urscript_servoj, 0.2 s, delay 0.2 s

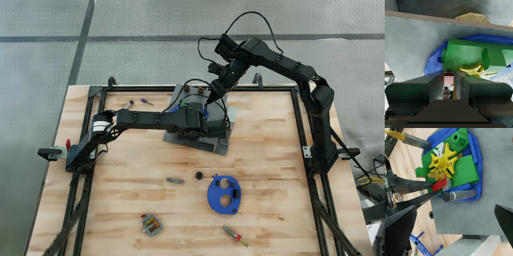R joints -41 121 111 -68 -42 -1, 208 -50 188, -40 56 -72, 66 -37 -65, 79. L joints 5 128 113 -69 -36 -77, 136 16 134, 59 -5 -81, 10 99 1, 12. Camera -310 19 1023, 43 1 -90, 0 -100 -1
servoj([-0.7132, 2.1072, 1.9342, -1.1903, -0.7288, -0.0105]) # right
rq_move(2) # right
servoj([0.0856, 2.2296, 1.9644, -1.2091, -0.6208, -1.3480]) # left
rq_move(217) # left

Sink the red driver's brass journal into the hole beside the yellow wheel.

rq_move(1) # right
servoj([0.0859, 2.2270, 1.9356, -1.1799, -0.6198, -1.3488]) # left
rq_move(255) # left
